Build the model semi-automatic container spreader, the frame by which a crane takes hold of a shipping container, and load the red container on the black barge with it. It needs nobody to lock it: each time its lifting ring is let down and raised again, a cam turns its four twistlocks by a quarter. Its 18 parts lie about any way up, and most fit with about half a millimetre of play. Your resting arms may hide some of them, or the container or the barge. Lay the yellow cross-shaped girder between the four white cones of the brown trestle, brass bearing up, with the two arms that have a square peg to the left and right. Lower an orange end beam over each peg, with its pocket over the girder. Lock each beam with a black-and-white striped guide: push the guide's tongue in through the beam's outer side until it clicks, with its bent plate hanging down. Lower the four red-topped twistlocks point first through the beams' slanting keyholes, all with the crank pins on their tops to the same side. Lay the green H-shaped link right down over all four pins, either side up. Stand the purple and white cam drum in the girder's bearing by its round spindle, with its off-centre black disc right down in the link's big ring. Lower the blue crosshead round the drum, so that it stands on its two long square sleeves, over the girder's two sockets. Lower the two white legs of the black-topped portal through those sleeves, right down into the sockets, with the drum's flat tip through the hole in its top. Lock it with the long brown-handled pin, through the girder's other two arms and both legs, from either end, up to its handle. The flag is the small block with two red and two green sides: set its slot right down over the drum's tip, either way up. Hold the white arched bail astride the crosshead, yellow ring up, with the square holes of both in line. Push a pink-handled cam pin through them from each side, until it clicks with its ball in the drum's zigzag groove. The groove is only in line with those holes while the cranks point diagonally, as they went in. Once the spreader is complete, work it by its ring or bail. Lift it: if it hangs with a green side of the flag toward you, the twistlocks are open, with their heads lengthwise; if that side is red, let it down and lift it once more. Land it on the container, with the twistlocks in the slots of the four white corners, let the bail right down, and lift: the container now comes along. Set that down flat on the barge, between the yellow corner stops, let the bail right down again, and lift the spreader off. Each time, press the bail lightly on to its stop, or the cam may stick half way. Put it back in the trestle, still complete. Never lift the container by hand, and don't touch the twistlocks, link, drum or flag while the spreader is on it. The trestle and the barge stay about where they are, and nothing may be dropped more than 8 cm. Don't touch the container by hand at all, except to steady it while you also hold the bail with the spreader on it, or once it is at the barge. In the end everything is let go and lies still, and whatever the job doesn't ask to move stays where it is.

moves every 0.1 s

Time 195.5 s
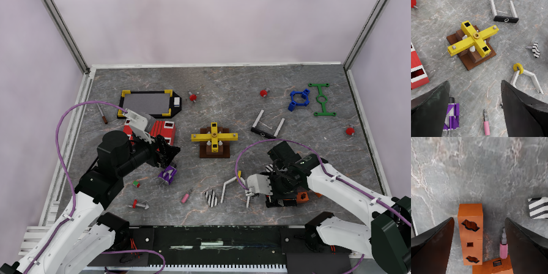C560 R552732328471596501490496599060 L468686354563531571578471444059

R499512496498501498500
R502511495497501498500
R503510493496501497500
R504509493497501497500
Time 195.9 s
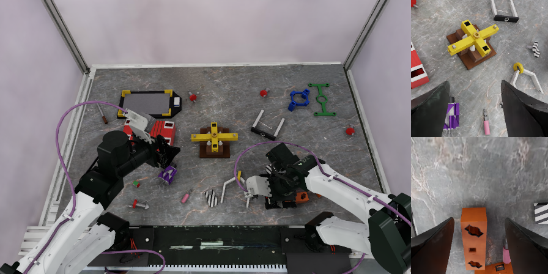C560 R552734327472596500490497599060 L468686354563531571578471444059

R503508494497501498500
R503507495498501498500
R503506496
R502506496
R502506497
R502506497
